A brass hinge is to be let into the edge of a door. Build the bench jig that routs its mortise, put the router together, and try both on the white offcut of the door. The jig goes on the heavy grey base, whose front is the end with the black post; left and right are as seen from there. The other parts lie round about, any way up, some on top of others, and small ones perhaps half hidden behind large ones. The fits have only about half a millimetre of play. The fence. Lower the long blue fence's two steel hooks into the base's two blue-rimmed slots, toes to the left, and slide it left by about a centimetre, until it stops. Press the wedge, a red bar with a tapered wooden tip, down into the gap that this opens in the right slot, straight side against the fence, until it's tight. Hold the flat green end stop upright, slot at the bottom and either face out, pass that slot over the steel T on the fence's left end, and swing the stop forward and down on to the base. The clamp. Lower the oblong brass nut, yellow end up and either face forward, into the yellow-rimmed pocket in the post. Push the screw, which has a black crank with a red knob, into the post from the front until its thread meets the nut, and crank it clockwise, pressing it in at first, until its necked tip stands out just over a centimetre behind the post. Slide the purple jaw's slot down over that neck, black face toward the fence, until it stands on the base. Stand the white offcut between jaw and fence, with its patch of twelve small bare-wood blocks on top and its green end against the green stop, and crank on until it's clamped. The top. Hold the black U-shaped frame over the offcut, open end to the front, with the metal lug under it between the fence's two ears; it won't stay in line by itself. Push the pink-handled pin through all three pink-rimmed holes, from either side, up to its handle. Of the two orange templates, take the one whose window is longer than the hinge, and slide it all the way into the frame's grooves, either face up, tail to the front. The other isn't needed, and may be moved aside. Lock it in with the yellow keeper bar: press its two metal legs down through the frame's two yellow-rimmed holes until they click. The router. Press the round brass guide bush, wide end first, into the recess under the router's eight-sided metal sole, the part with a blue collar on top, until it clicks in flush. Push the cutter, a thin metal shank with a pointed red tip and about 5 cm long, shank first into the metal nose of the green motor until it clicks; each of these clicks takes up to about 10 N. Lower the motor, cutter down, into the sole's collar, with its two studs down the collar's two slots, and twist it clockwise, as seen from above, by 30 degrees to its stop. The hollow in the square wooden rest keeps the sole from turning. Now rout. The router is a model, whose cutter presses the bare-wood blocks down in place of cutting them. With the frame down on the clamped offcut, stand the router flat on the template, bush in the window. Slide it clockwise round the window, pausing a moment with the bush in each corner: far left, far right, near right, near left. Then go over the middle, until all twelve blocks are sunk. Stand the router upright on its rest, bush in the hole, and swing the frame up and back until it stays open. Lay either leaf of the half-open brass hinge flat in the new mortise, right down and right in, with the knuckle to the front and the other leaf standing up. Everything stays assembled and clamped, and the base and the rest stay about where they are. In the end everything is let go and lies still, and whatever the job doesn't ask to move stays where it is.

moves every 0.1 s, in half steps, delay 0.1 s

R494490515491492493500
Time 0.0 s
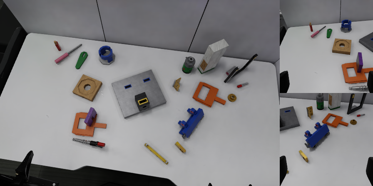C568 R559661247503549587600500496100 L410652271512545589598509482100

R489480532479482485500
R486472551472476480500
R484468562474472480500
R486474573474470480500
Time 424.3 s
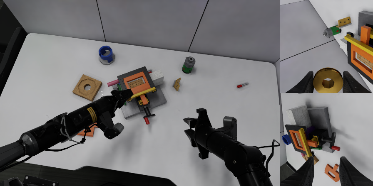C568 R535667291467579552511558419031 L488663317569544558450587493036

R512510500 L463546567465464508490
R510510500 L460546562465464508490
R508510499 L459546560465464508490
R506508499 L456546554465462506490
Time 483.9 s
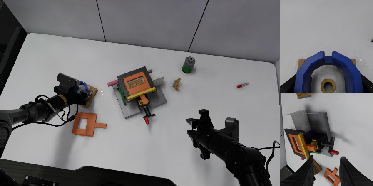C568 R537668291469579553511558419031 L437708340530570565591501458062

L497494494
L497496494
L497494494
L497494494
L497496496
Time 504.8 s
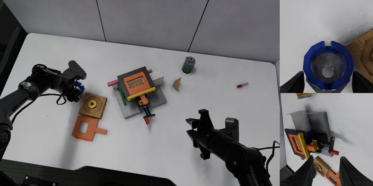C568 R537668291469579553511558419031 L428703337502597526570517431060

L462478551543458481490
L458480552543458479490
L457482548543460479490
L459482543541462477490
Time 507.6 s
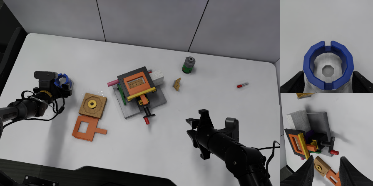C568 R537668291469579553511558419031 L413708345505572570600501492060

L503492506
L501492504
L501494504
L501494504
L500496502
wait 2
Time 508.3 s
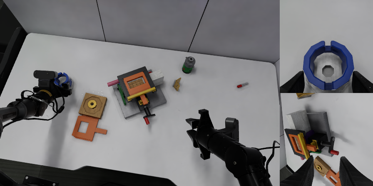C568 R537668291469579553511558419031 L413707346505571570600501492060

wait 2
L502504500
L502508500
L502510500
L500512498
L500516498
L499518496
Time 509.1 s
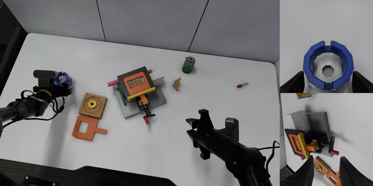C568 R537668291469579553511558419031 L414707347505570571600501492060

L499520494
L499518494
L499516494
L499516494
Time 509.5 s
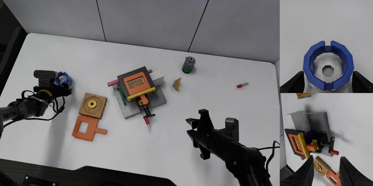C568 R537668291469579553511558419031 L414707347505570572600501492060

L499516494
L499512494
L499508496
L501506496
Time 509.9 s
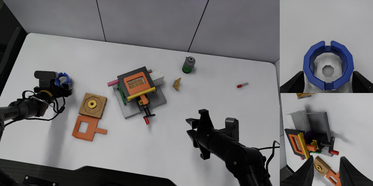C568 R537668291469579553511558419031 L414709346505570571600501492060

L501504496
L501502496
L499502496
L500502498
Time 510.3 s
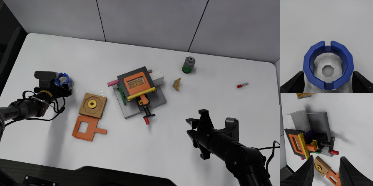C568 R537668291469579553511558419031 L414709346505570571600501492060

L500502498
L500502498
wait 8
L500502500
L500502500500500500517
L500502500500500500517
L500502500500500500512
hold
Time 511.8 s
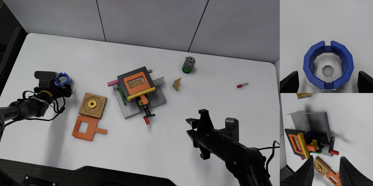C568 R537668291469579553511558419031 L414709346505570571600501492075

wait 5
L500486488
L498474476
L498464466
L498456466
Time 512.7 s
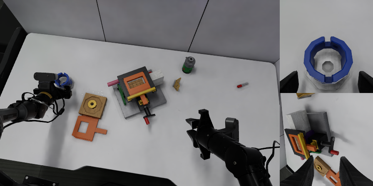C568 R537668291469579553511558419031 L413708344505571571600501492075

L512468462488504504469
L524478460475508508469
L537490455465514512482
L543490456462518513500
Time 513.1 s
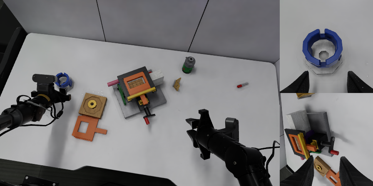C568 R537668291469579553511558419031 L416704337505576564599503488046

L547486454460520513500
L546482450460520513500
L549482453460522513500
L552484461462524513500
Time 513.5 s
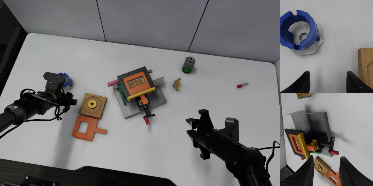C568 R537668291469579553511558419031 L423703330505589545597506476045

L559492478462528513500
L565504491462528513500
L566514495463528510500
L558512492469524509500
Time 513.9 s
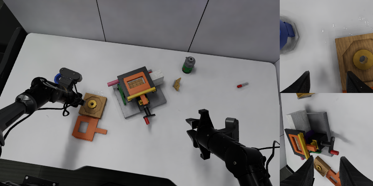C568 R537668291469579553511558419031 L433702327504597525591507460045

L549508492473520507500
L531504491483512505500
L525502492485510505500
L523500490486510502500
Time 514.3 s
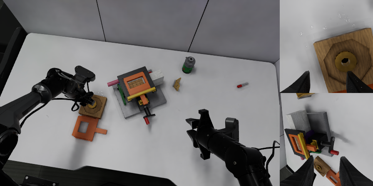C568 R537668291469579553511558419031 L440704327502599513586505450045

L525500492486510502500
L523500490488510502500
L523500492488508502500
L521498492488508502500
